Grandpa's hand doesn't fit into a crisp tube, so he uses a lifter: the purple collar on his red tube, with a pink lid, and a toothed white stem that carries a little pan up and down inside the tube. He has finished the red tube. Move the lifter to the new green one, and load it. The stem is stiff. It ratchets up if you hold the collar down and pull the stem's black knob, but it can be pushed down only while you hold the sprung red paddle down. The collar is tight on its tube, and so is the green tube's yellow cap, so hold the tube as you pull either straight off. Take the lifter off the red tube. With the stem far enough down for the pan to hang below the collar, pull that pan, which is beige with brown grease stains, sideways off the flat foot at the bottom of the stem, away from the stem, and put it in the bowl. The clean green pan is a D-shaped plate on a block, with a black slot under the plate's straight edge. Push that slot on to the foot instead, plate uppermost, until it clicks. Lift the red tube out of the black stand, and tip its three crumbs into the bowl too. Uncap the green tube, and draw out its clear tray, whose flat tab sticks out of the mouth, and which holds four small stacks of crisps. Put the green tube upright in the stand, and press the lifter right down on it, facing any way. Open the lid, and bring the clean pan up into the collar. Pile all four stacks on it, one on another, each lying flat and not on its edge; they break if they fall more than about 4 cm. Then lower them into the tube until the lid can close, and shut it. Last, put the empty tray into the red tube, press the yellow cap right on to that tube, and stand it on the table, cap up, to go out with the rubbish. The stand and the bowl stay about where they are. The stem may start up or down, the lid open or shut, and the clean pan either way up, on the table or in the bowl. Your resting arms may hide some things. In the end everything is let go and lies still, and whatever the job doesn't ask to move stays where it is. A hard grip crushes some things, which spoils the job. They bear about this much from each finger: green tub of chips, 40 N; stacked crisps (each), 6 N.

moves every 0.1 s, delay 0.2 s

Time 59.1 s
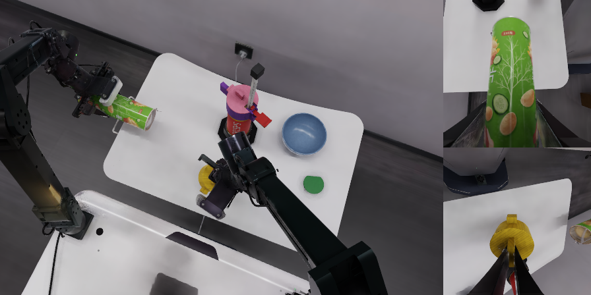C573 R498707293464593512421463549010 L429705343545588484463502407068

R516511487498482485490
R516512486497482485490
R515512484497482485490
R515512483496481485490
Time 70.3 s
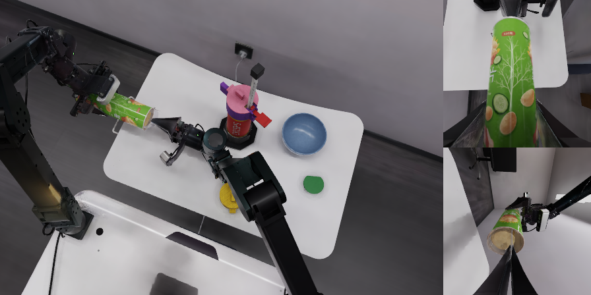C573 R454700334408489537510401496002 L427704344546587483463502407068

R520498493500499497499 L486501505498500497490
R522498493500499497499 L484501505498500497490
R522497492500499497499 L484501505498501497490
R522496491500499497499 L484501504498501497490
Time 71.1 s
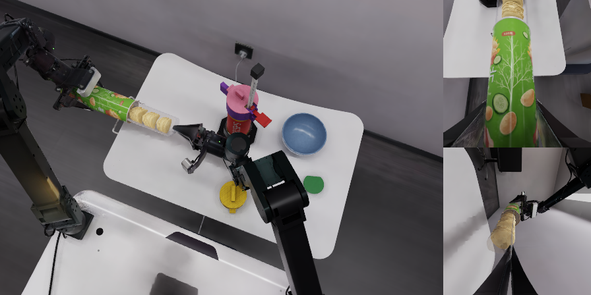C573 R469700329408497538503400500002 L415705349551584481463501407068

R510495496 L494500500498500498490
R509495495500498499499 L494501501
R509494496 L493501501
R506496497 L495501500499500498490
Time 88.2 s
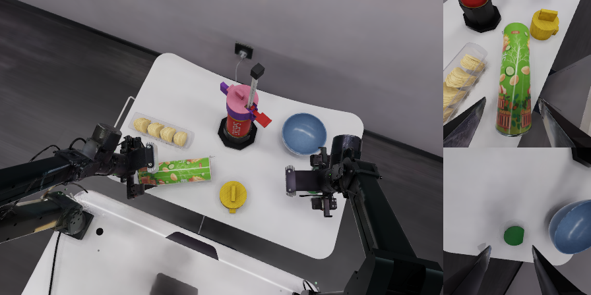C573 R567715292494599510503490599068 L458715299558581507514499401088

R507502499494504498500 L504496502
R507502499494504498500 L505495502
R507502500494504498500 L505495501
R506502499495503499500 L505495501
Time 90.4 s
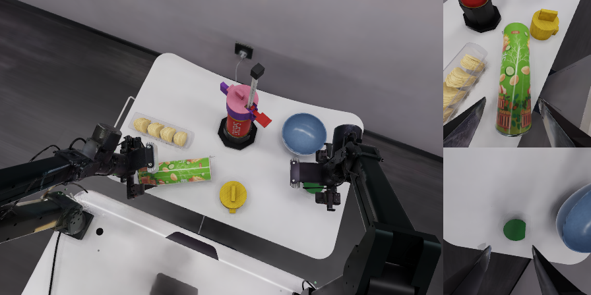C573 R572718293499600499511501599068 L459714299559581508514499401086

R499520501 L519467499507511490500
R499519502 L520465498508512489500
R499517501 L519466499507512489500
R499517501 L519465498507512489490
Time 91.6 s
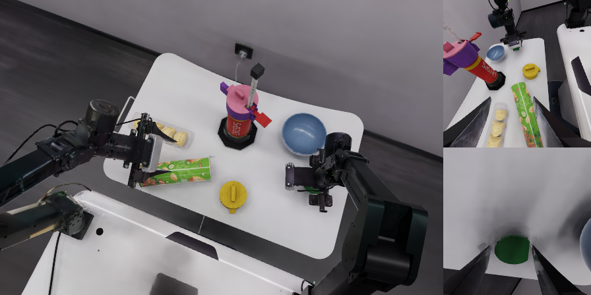C573 R572732294499600499511501599062 L476681299583556499481527406068

R499502500500500500486 L517464497508512489500
R499502499500500500486 L519461498509513488500
R499501500500500500486 L517463497508512489500
L517464496508512489490
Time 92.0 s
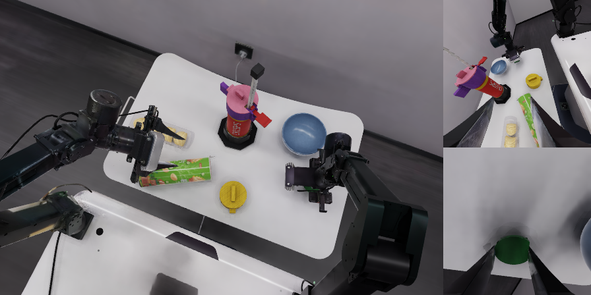C573 R572732294499600499511501599052 L482670299588547493473538412060

L518461497509512488490
L516464497508511489495
R499478499 L518459497509513487500
R499454499 L521453496510515486500
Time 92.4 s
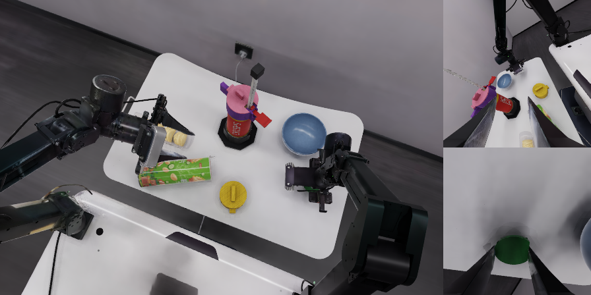C573 R572732294499600499511501599052 L488658298591539485466549419051

R493448499499503505490 L514465496508511489500
R485458496497506510490 L505483496504506494500
R485475493496506510490 L501493497502503497500
R481482494496507513490 L501493497501502497500
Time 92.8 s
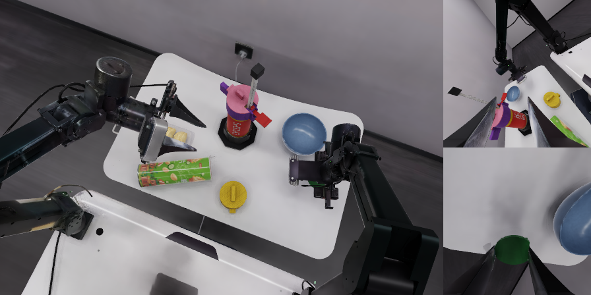C573 R571718295497600500513500599052 L493647298593530477463560429051

R476485496496509517490 L501492497501502497500
R472482498497511520490 L500492498501502497500
R470482498496512521490 L500492498501502497500
R470480498496512521490 L500492498501502497500
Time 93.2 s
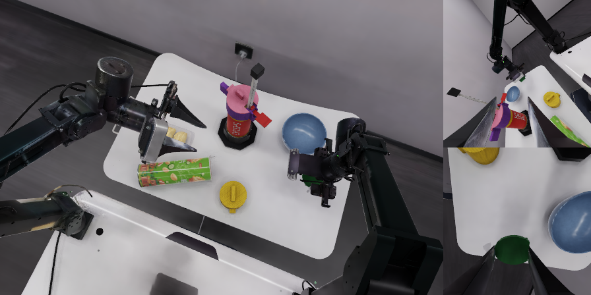C573 R564711294480598497521507598052 L494647298592530476462560429051

R469478499496512521490 L501492498501502497500
R468476499496512521490 L501492497501502497500
R468474500496512522490 L501494498501501498500
R467472500496512522490 L500495499
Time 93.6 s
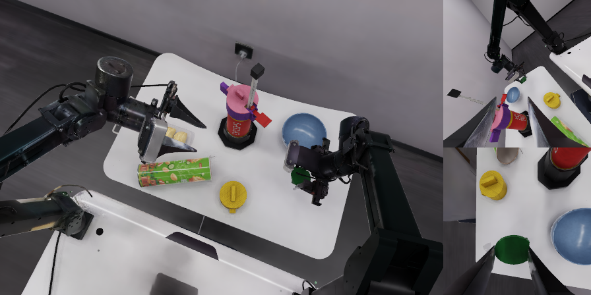C573 R553704293457590497532518593052 L494647297592529475462560429051

R467470500497512522490 L500495499
R467468501497512521490 L500495499
R467468501497512522490 L500495500
R466467501496512522490 L500495499
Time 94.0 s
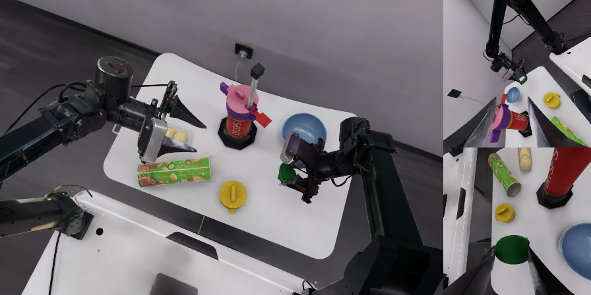C573 R542695293436577502539530587052 L494647297592529475462560429051

R467466501497512522490 L501495499
R468465503497512522490 L501495500
R470464504497512523490 L501496500
R470464505498511523490 L500496499
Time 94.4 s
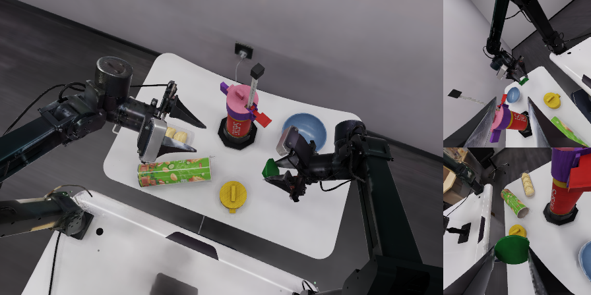C573 R530685293420560509542545579052 L494646297592529475462560430051

R471463504498511523490 L500496500
R472463505498511523490 L501496500
R474462505498511523490 L501496499
R476462506498510522490 L500497499
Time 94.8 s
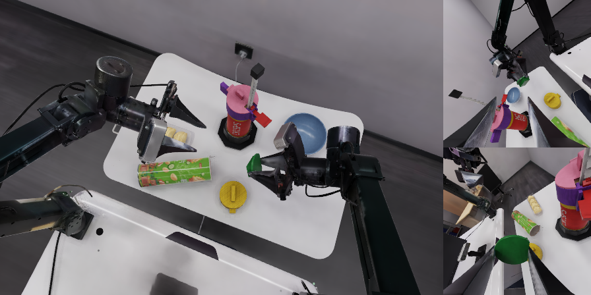C573 R519674293410539519541558571052 L494646297593529475462560430051

R479463506498509521490 L500497499
R487473505499506515490 L500497499
R490476504499505514490 L500497500
R490478503499505513490 L500497500
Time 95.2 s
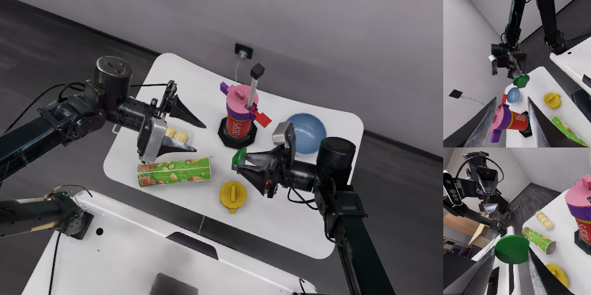C573 R511664295407518531535569563052 L494646297593529475462561430051

R490478503501506512490 L501497499
R494481503502505508490 L501497499
R495484503502504507490 L500497500
R496486503501504507490 L500498500
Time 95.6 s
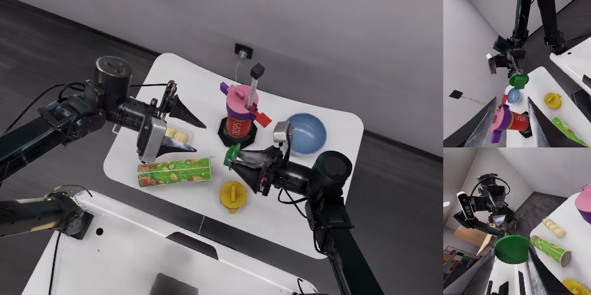C573 R507658295407506537528576559052 L494646297593529475463561430051

R496486502501504507490 L500498500
R497487503501504507490 L501498500
R497488503502504507490 L501497500
R496488503502504507490 L500498500
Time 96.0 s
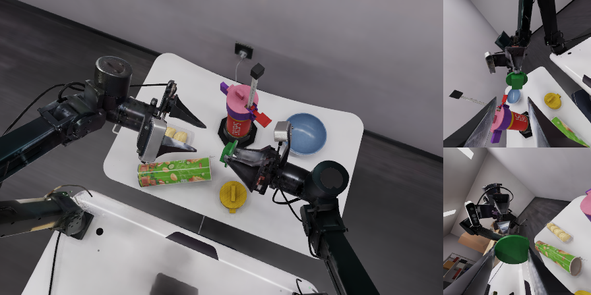C573 R505654296409499541525579557052 L494646297593528475463561430051

R498490502502503505490 L500498500
R500493501502502503490 L500498500
R501495501 L500498500
R500496501 L501498499
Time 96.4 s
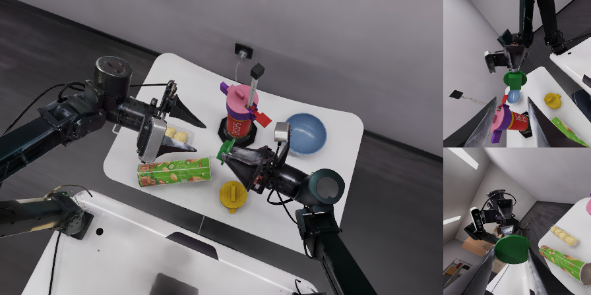C573 R504652297410494544522580555052 L494646297593528475463561430051

R500496501 L501498499
R500496501
R501495501
R501495501
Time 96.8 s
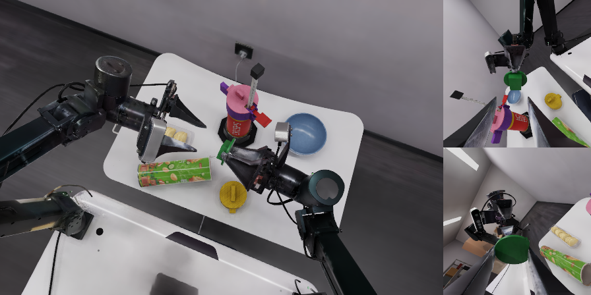C573 R503652297411493544521581555052 L494646297593528475463561430051

R501497501
R501497501
R500497500
R501497500
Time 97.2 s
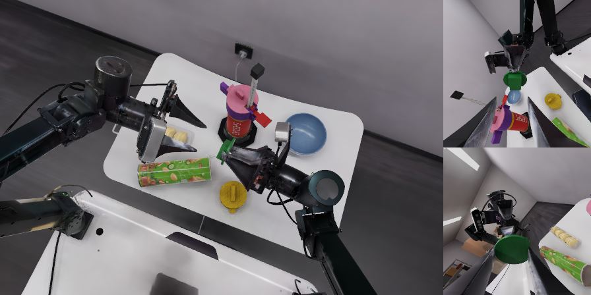C573 R503652297411493545521580556052 L494646297593528475463561430051

R501497501
R501497501
R501497500 L509504497499500499500
R501497500 L517508495
R501497500 L515509498
R501497501 L514508500
R501497501 L514507499
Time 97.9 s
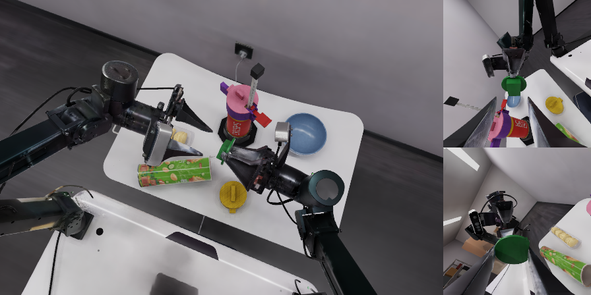C573 R503652297411493545521580556052 L497646295593526473463561430051

R500497500 L513507499499499501500
R500497500 L507505502
R501498501 L506504502
R500498501 L507504501
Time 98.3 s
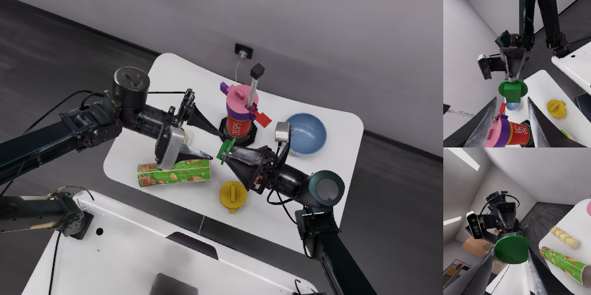C573 R504652297411492545521580556052 L502648294593526473462561430051

R500498500 L509504500
R501498500 L509504501
R500498501 L508504501
R500498500 L506503502
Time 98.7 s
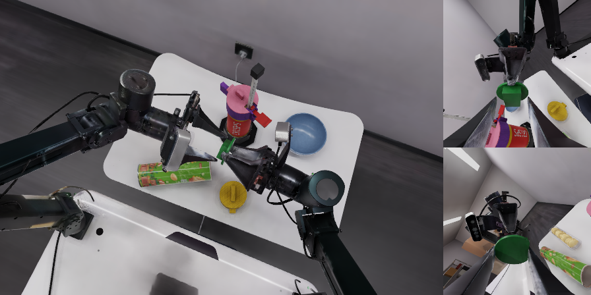C573 R504652297411492545521580556052 L504649293593526472462560430051

R501498500 L504502503
R500498500 L502501503
R500498500 L501501503500498500464
R500498501 L501502503500498500464
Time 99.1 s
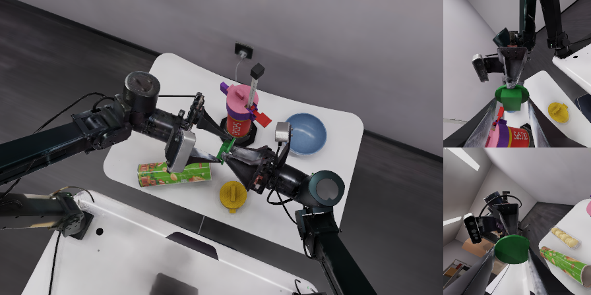C573 R504652297411492545521580556052 L506650293593526473462560430051

R500498501 L501502502501498501478
R500498500 L501502503501498501486
R500498500 L501502503501498501486
R500498500 L501502503501498501486
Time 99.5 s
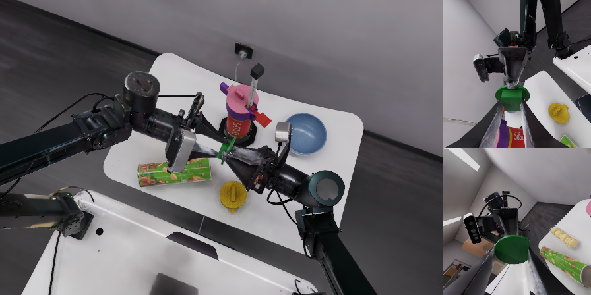C573 R504652297411492545521580556052 L506649293593526473463560429029

R500498500 L501502502
R500498500 L501502503
R500498500 L500502502
R500498500 L500502503
R500498500 L501502503
L501502503
R500498501501500500522 L500502503
R500499501501500500522 L500503503
R500499500501500500516 L500502502
hold
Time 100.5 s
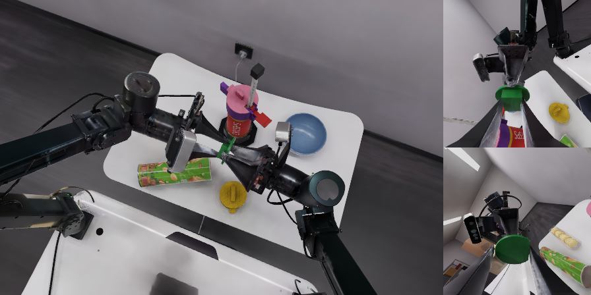C573 R504651297411492545521580557065 L506649293593526474463560429029

hold
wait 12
R514501493
R527502487
R520500489
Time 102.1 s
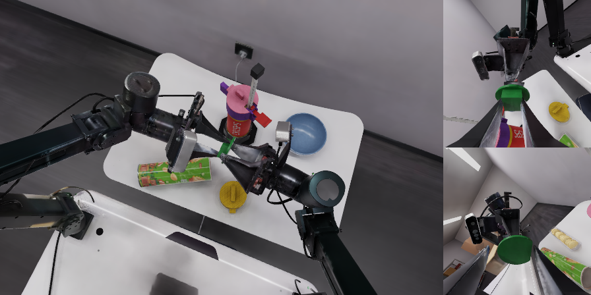C573 R504651297411492545522579557074 L506650293593527475463560429029

R519501488
R527503485499499499500
R520501489
R520499499497504496500 L506510498505504503490
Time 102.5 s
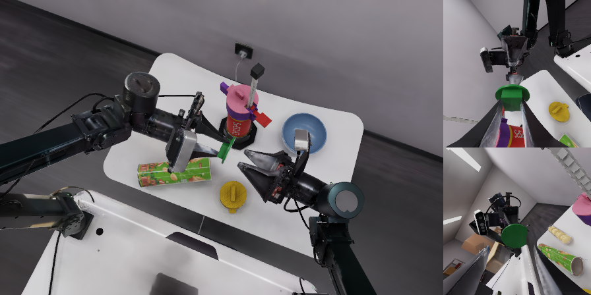C573 R514652293411492545522579557074 L506650293593527475463560429029

R529500507495509492500 L512520496511508506490
R525501508495508493500 L510518496510507505490
R525505507494507493500 L510518496511507505490
R530504509494509491500 L513519495513508506490
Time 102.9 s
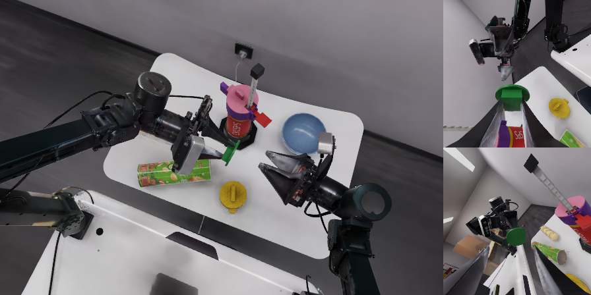C573 R524651293414498552531578554074 L509654293590533472457563436029

R524502506496508493500 L510517496510507505490
R524504506495508492500 L509518496510507506490
R531502509495510491500 L512520496513508506490
R526502508496508492500 L509517495510507505490
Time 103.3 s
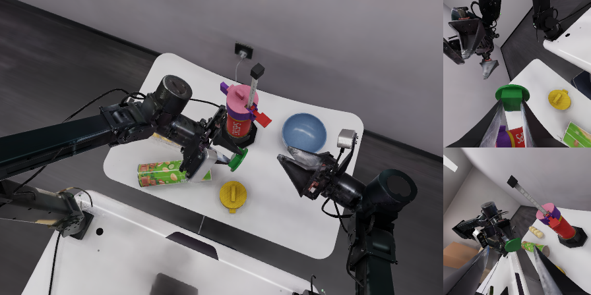C573 R534652296421509560544577546074 L512661291585543469447567449029

R525504507495508492500 L509518495511507506490
R531502508495510491500 L512519496513509506490
R525501506496509493500 L510517496510507505490
R525503506495509493500 L509519496510507506490
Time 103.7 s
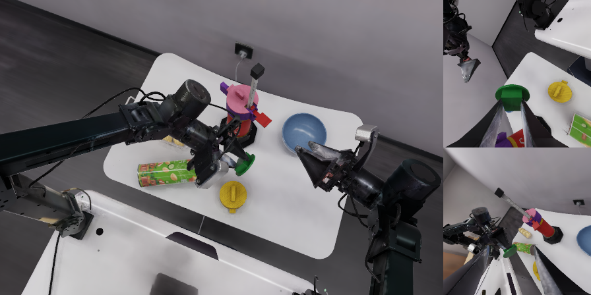C573 R546651300430520568557573537074 L517668290578554469437569464029

R531501509495510491500 L512520495512509507490
R526501507496508493500 L509517495510507506490
R511502502497503497500 L509519495511508506490
R501501499 L513522496513509507490
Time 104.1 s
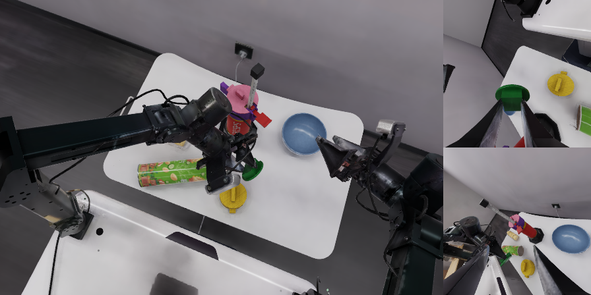C573 R557651303442531576569568525074 L521676288570565470429568481029

L515527494515511509490
L514529494516511510490
L514527495516511509490
L513528495516511509490
